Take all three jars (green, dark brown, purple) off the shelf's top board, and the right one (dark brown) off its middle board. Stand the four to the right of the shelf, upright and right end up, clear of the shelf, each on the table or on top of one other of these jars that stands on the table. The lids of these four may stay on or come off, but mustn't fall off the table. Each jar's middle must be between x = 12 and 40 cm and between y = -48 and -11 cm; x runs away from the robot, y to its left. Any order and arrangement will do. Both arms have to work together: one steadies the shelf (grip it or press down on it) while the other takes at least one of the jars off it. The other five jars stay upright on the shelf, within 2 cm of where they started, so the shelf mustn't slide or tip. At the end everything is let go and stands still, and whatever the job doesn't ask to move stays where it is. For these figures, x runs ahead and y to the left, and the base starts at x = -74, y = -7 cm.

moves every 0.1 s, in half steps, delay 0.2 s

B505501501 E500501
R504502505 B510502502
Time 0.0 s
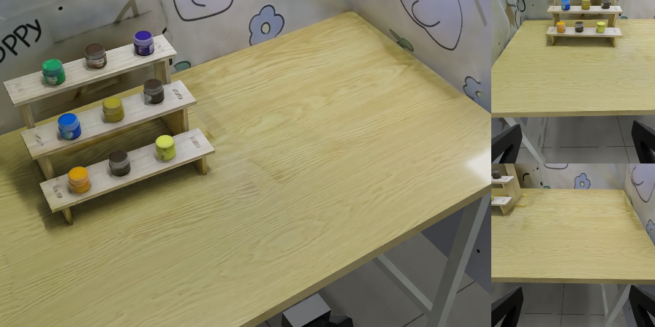C545 R606680421445534576582501558089e692670287 L509681356450537579584499554089e601671226 E500538

R504502505 B514503503
B518504504
B519505504
B519505504
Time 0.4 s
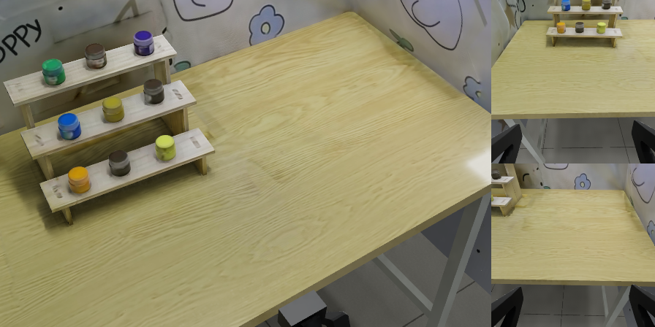C545 R604680423445534576582501558089e691670289 L508681358450537579584499554089e600671228 E500538

B519505504
B519505504
B519505503
B519505504
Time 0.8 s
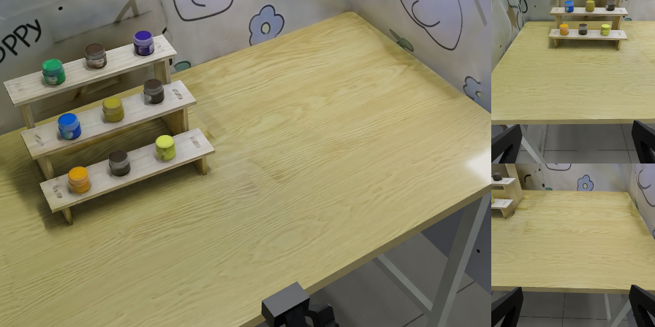C545 R600680426445534576581501559089e688670293 L504681360450537578584499555089e597671231 E500538

B519505504
B519505504
B519505504
B519505504
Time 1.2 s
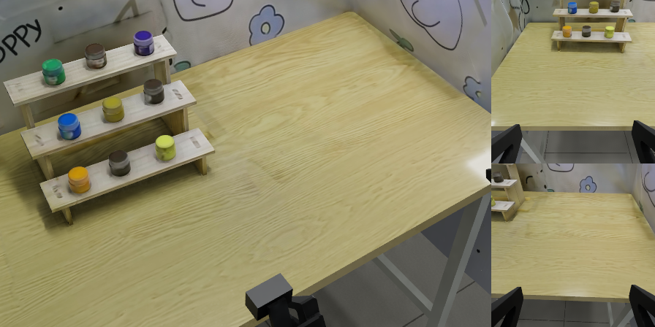C545 R595680429444534575581501559089e684670297 L500681363449537578583499555089e593671234 E500538

B519505503
B519505504
B519505504
B519505504
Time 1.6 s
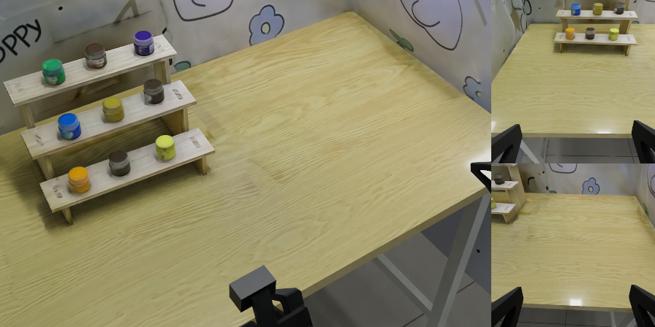C545 R590680432443534575580501560089e680670301 L496681365448537577583499556089e590671237 E500538

B519505504
B519505504
B519505504
B519505504
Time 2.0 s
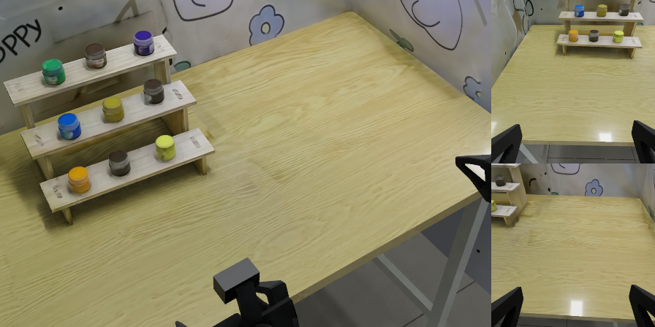C545 R586680435443534574580501561089e677670305 L491681367448537577582499557089e587671241 E500538

B519505504
B519505504
B519505503
B519505504
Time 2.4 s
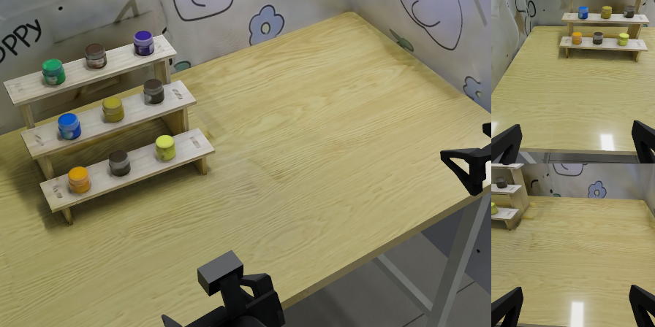C545 R581680438442534574579501561089e673670309 L487681370447537576582499557089e584671244 E500538

B519506504
B519506504
B519505504
B519505504
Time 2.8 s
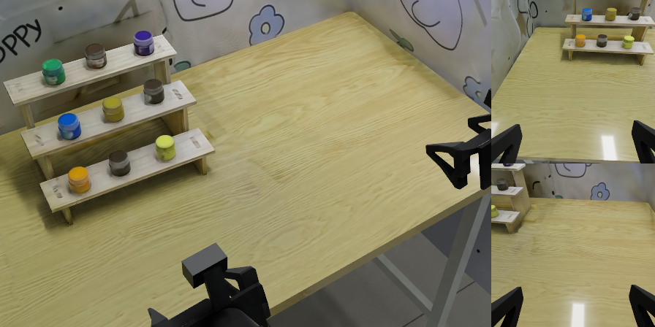C545 R576680442442534574579501562089e669670312 L483681372446537576581499558089e581671247 E500538

B519505504
B519505504
B519505504
B519505504
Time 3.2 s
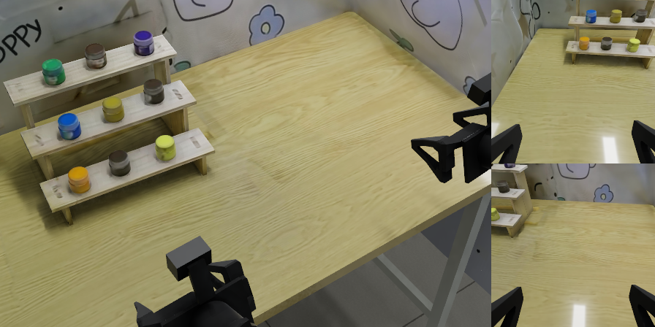C545 R571680445441534573578501563089e665670316 L478681374446537576581499559089e577671250 E500538

B519505504
B519505504
B519505504
B519505504
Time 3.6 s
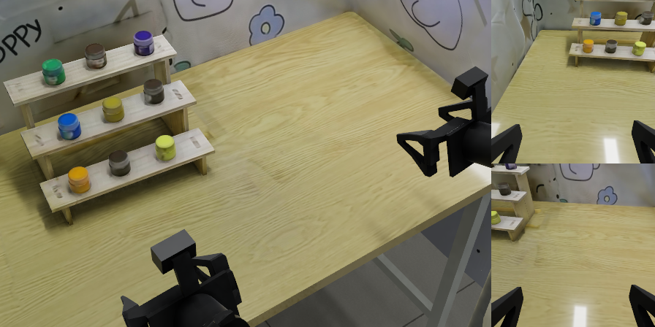C545 R566680447440534573578501563089e662670320 L474681376445537575580499559089e574671253 E500538

B519505504
B519505504
B519505503
B519505504
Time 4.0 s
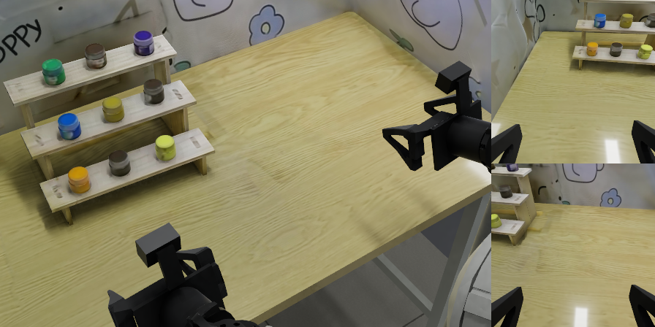C545 R561680450440534572577501564089e658670324 L470681378445537575580499560089e571671256 E500538

B519505504
B519505504
B519505504
B519505504
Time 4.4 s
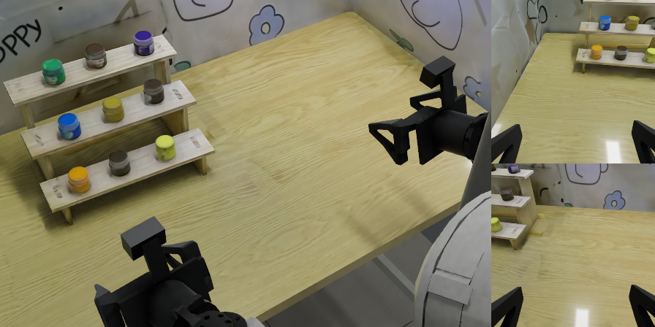C545 R556680453439534572576501564089e654670327 L466681380444537574579499561089e568671259 E500538

B519505504
B519505504
B519505504
B519505503
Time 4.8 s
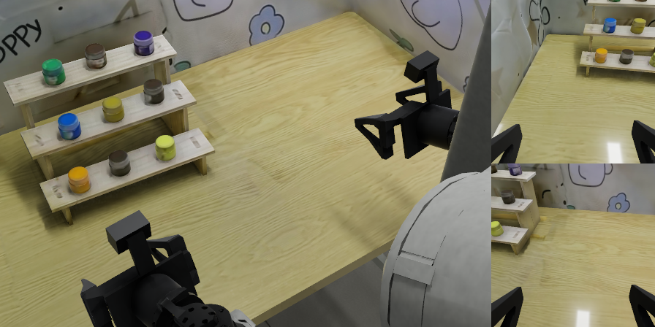C545 R551680456439534571576501565089e650670331 L461681383443537574579499561089e564671262 E500538

B519505503
B519505504
B519505504
B519505504
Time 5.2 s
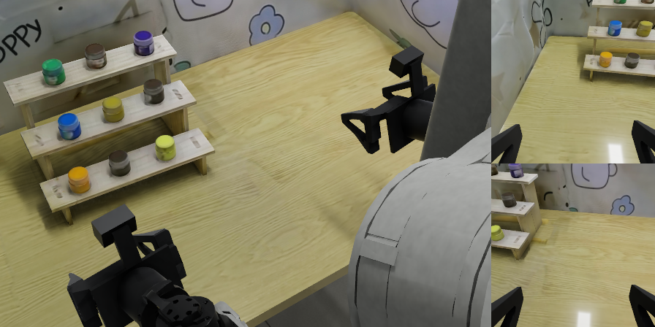C545 R546680459438534571575501566089e646670334 L457681385443537573579499562089e561671264 E500538

B514504503
B509503501
B505502501
hold
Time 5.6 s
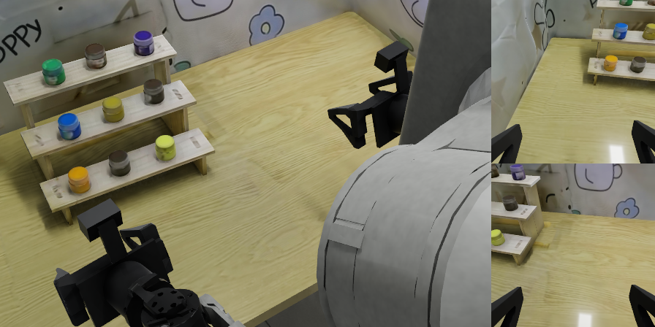C545 R542680461438534570575501566089e642670337 L453681387442537573578499563089e558671267 E500538

hold
hold
hold
R482500511498500499469 L495512512500502500460
R464502524498500499469 L491526523500502500460
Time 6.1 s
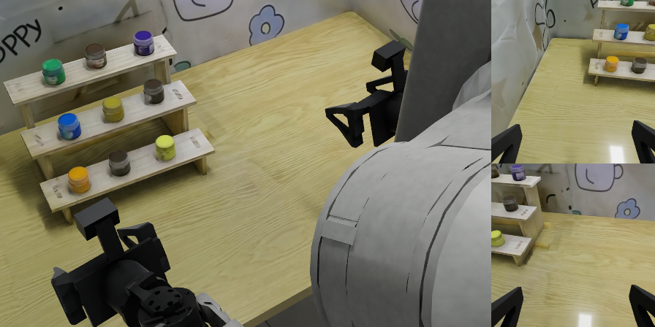C545 R541680462438534570575501566089e641671339 L452681387442537573578499563089e557671268 E500538

R443498536498500499483 L486538535498504499463
R431496535497500497500 L485538542498506499483
R434496531e455524556 L483532538e459514518
R435496527498500499500e458520553 L482532537499504502500e459514518
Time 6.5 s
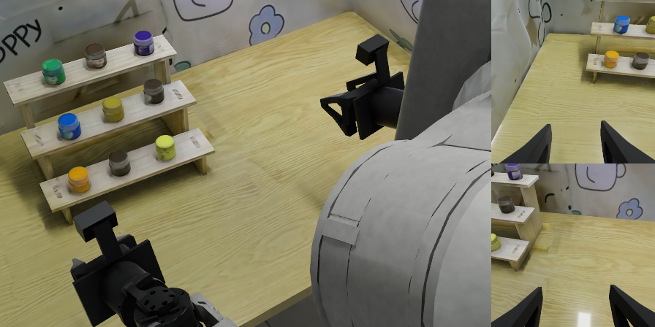C545 R535681467439537570575501566056e636674344 L451687391444538574579498561038e554672270 E500538

R432502524497500497500 L482538540499506502500
R438504524 L482536537
R430500517498500499500 L484534541500504500500
R427502512497500497500e452510544 L484536544498506499500
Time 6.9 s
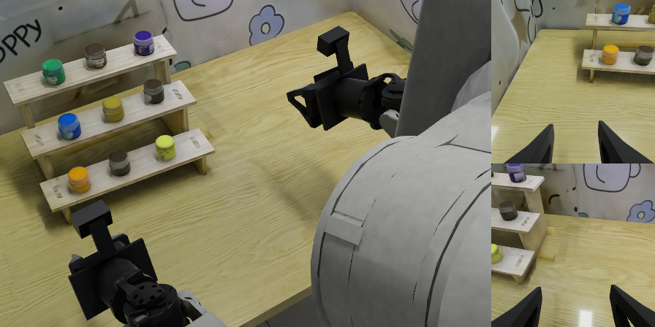C545 R522682471440539569576501566057e626678353 L447695398446539575581499559036e547675275 E500538

R433504511497500497500e458508543 L482534540
R433502511497498497500 L480530538499504502500
R431506510 L481534541499504502500
R435506508497502497500 L483532541499506502500
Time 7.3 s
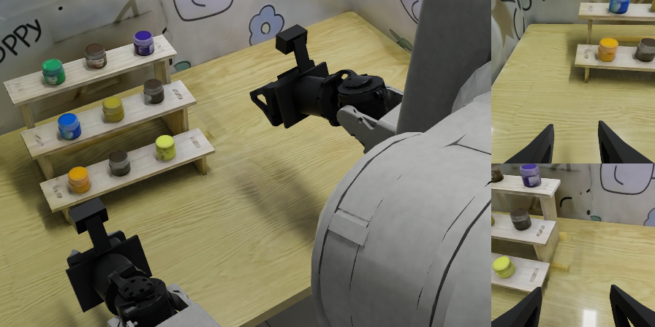C545 R508683472440542568575501566057e616680360 L445702406449540576583498556036e542677281 E500538

R429504503497500497500e453502536 L481530541
R423506501497500497500e454500542 L478532544499504502500
R432506506497498497500 L481530541497504500500
R436506511 L481528544500506500500
